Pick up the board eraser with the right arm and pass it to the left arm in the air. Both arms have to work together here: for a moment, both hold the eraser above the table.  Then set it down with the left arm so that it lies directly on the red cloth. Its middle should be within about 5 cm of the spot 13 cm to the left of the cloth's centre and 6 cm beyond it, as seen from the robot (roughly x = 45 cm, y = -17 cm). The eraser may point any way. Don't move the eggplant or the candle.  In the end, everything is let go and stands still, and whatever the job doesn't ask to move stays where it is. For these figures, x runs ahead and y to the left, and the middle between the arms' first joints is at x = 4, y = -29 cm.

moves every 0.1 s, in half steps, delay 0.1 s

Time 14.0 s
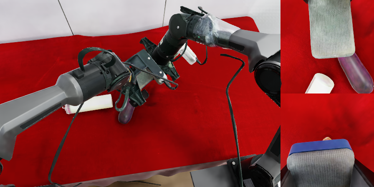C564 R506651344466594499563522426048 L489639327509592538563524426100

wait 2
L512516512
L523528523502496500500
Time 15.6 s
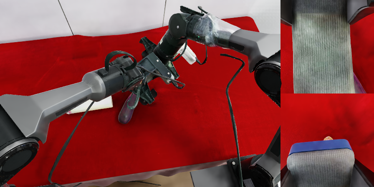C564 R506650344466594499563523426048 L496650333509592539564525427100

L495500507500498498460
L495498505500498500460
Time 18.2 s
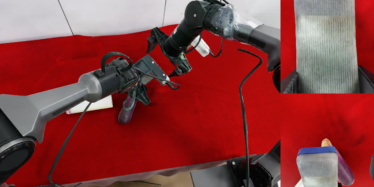C564 R515642346465594502562525426098 L492652333508592538565525428052

R572480478 L441502514497522494490
R568482475 L441506518493526491490
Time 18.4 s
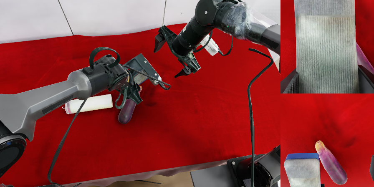C564 R521639345465594502562525426098 L486652334510593536561523424052

R566484473 L438510526491532489490
R556490475 L453506522493530489490
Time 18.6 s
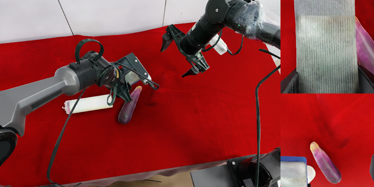C564 R526637344465594502562525426098 L480654335514593533556520419052

R541494479 L450508527494532487490
R531498482 L446514529493534489490
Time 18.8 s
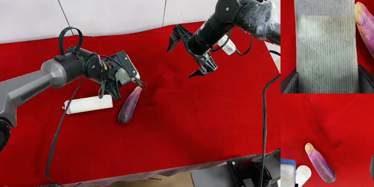C564 R529636343465594502562525426098 L476654337518594529550517415052

R525502483 L457516522493532491490
R516504486 L452520528491532491490
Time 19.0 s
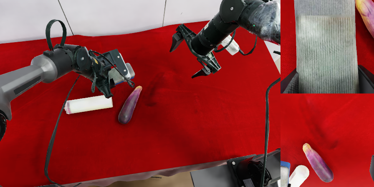C564 R532635342465594502562525426098 L470655340525594525541513410051

R510506489 L447524531489534488490
R507506491 L458520526491530491490
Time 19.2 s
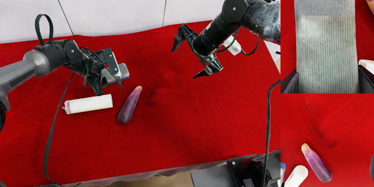C564 R533635342465594502562525426098 L467657341527594522536511407051

R507506491 L454526528489530490490
R507506491 L453530530487534490490
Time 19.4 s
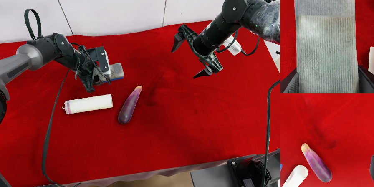C564 R533635342465594502563525426098 L461659345532593516525508404051

R505504491 L462526523489530490490
R503502494 L465536519489528490490
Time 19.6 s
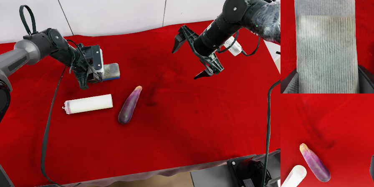C564 R533635341465594500563524426098 L457662348535593510516505401051

L469540518489524490490
L477542517491522491490
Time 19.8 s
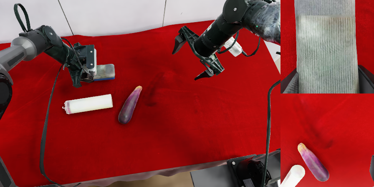C564 R534635341465594500563523426098 L453665350537593506510502401051

L484530510493518491490
L493526505495510493490
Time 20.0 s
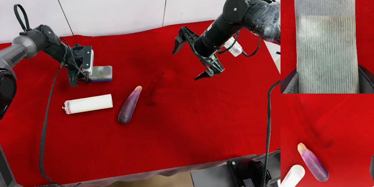C564 R534635341465594500563523426098 L450669351538592501504500400051

L502524502497504494490
L504524501497500494490
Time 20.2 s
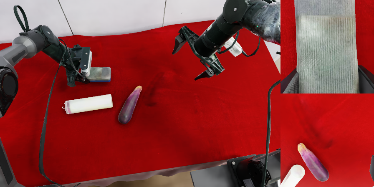C564 R534635341465594500563523426098 L449671352539592499501499400051

L504522503
L503520505
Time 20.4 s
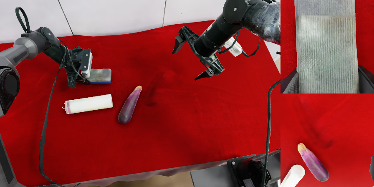C564 R534635341465594500563523426098 L449673351540592498500498400051

L503512505
L505512507
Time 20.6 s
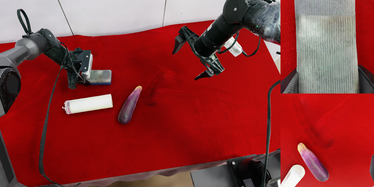C564 R534635341465594500563523426098 L449675351540592498500497400051

L505514505
L505516505
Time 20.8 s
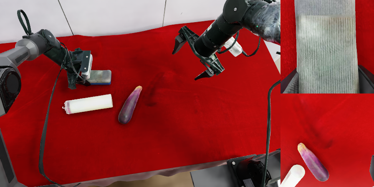C564 R534635341465594500563523426098 L449676351540592498500498400051

L506514503
L506512503
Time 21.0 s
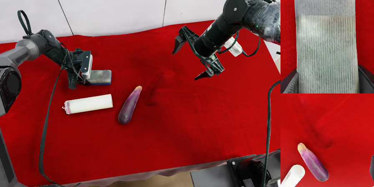C564 R534635341465594500563523426098 L449676352540592498500498400051

L504512501
L504512501
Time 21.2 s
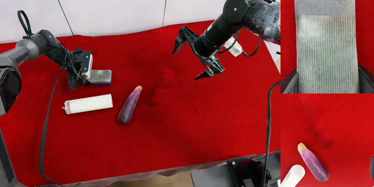C564 R534635341465594500563523426098 L449676352540591499500499400051

L504512501
L504512501
L504512501
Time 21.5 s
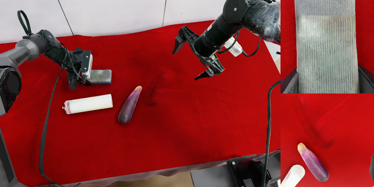C564 R534635341465594500563523426098 L449676352541591499500499400051

L502512498
L501510496
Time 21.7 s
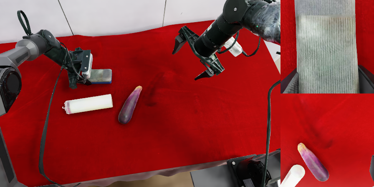C564 R534635341465594500563523426098 L449676353542591499501499400051

L501510494
L501510494
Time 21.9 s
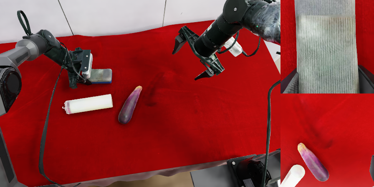C564 R534635341465594500563523426098 L449676353542591500501499400051

L501510494498502502540
L501510494498502502540
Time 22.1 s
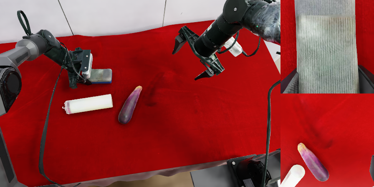C564 R534635341465594500563523426098 L449676353542591500501499400056

L501510494498500502529
L501502496498500502509
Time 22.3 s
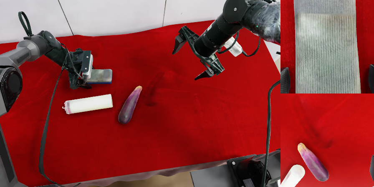C564 R534635341465594500563523426098 L449677353542591499501499400084

L501502496
L501500496
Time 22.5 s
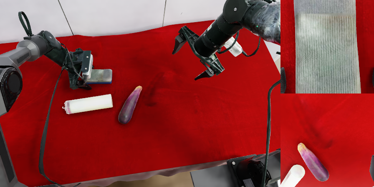C564 R534635341465594500563523426098 L449677353542591499501499400089

L501500496
L499490496
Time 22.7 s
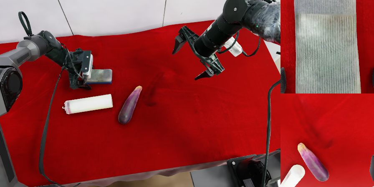C564 R534635341465594500563523426098 L449677353542591499501499400089

L497478495
L488448496500500500500
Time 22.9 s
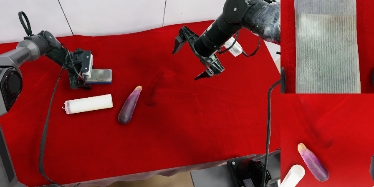C564 R534635341465594500563523426098 L450677353542591499501499400089

L482418496502500500500
L474388498508500501500
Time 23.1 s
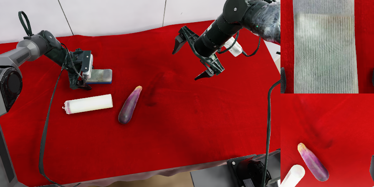C564 R534635341465594500563523426098 L449676352541591498502497400089

L469370504514498502500
L467384504514496502500
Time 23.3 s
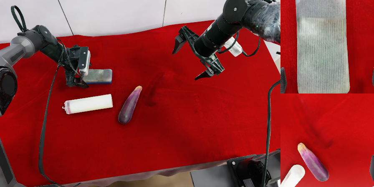C564 R534635341465594500563523426098 L448668352541591499502499400089

L471404502512496502500
L482436499508498501500
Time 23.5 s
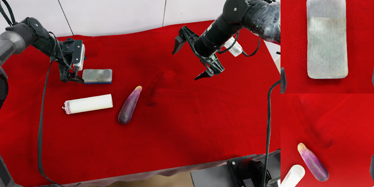C564 R534635341465594500563523426098 L445661353541591503503502400089

L488458498
L494470499
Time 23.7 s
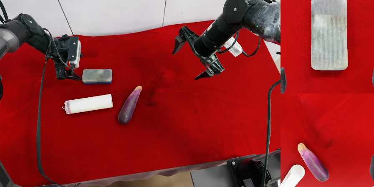C564 R534635341465594500563523426098 L444658353540591505504504400089

L496472499
L496472497
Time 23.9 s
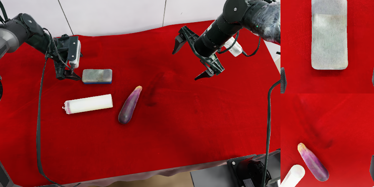C564 R534635341465594500563523426098 L444658353540591505504504400089

L496472499
L496476499
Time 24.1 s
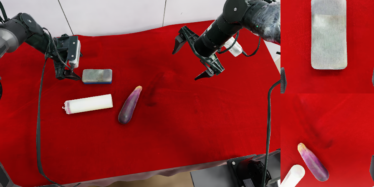C564 R534635341465594500563523426098 L444657353540591505504504400089

L498484502
L498492502
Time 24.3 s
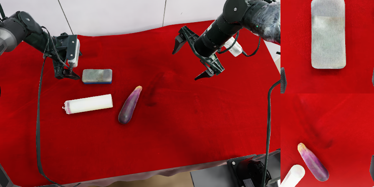C564 R534635341465594500563523426098 L444655352540591505504504400089

L498496502
hold
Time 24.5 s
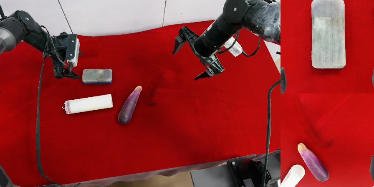C564 R534635341465594500563523426098 L444654352540591506503505400089

hold
hold
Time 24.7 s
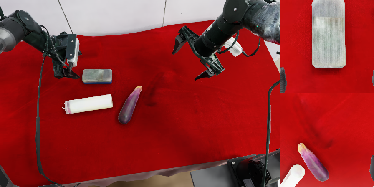C564 R534635341465594500563523426098 L444654352540591506504505400089

hold
hold
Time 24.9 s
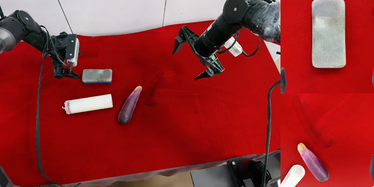C564 R534635341465594500563523426098 L444654352540591506504505400089

hold
hold
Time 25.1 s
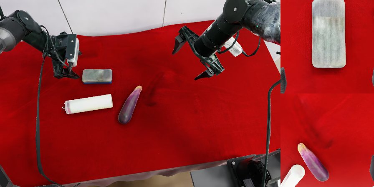C564 R534635341465594500563523426098 L444654352540591506504505400089

hold
hold
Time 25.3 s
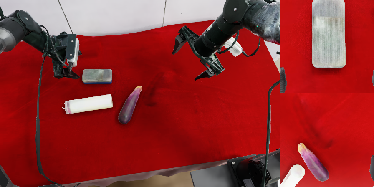C564 R534635341465594500563523426098 L444654352540591506504505400089

hold
hold
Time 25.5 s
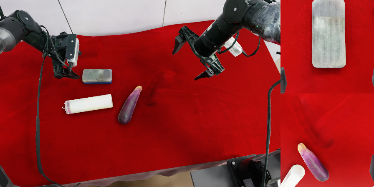C564 R534635341465594500563523426098 L444654352540591506504505400089

hold
hold
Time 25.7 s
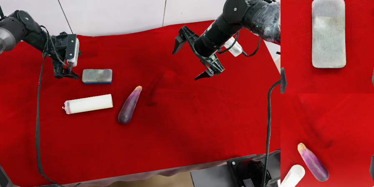C564 R534635341465594500563523426098 L444654352540591506504505400089

done
